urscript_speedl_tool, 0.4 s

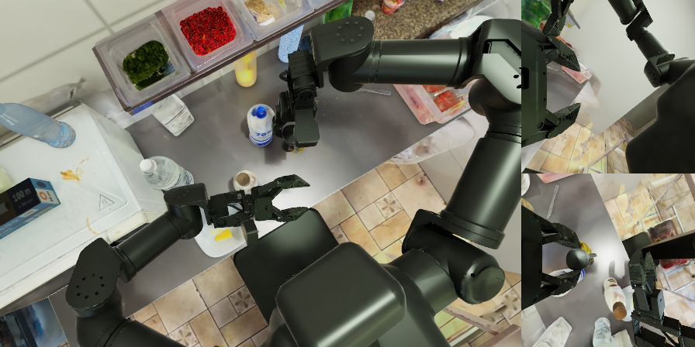R 90 747 237, 3 98 -18, -99 1 -10, 51. L 141 757 62, 98 13 16, 3 67 -74, 79. Camera 1006, 0 99 16, 100 0 0

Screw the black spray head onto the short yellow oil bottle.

speedl(in_tool([-0.069, -0.030, -0.035, 0.11, 0.00, -0.69]), a=5) # right
rq_move(149) # right
speedl(in_tool([-0.256, -0.046, 0.104, 1.47, -0.48, -0.75]), a=5) # left
rq_move(25) # left
